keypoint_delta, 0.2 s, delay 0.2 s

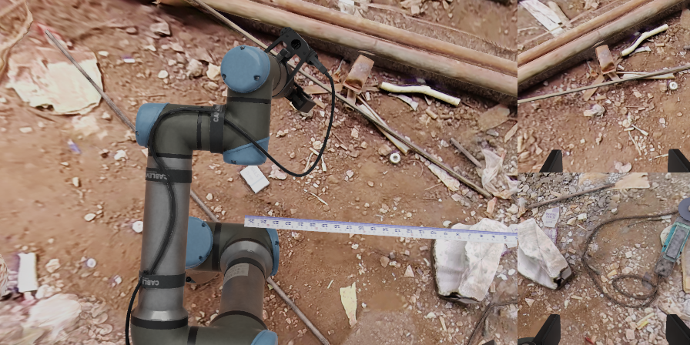R 461 1208 -48, 38 91 19, 44 0 -90, 88. L 69 1195 525, 32 89 31, 67 1 -74, 88. Camera 1608, 0 96 27, 100 0 0

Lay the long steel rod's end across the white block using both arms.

R434534586514508480463508463 L408536578485508529445508479
